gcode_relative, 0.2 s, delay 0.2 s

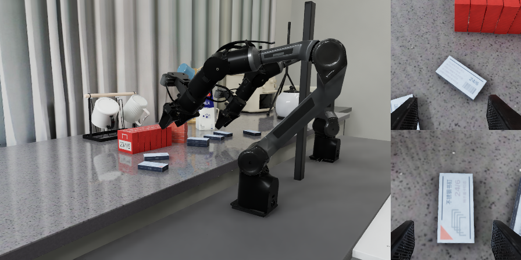R 328 -64 64, 59 8 -81, 16 -99 1, 59. L 256 317 124, 73 -1 -68, -1 -100 0, 59. Camera -344 999 261, 59 -79 -17, -80 -60 1

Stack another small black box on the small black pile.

T1 G91 G1 X0.7 Y0.6 Z0.7 A0.0 B0.0 C0.0 S59.7
T2 G91 G1 X0.0 Y0.0 Z0.0 A0.0 B0.0 C0.0 S59.7
